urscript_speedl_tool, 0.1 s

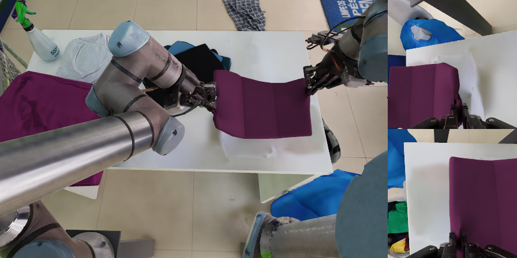R 339 593 397, -14 99 1, -99 -14 8, 10. L 39 590 343, 59 81 -2, -81 59 4, 9. Camera 749, -2 91 41, 100 2 0

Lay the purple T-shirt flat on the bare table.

speedl(in_tool([0.011, -0.017, 0.022, 0.00, 0.00, 0.00]), a=5) # right
rq_move(254) # right
speedl(in_tool([0.012, 0.003, 0.026, 0.00, 0.00, 0.00]), a=5) # left
rq_move(255) # left
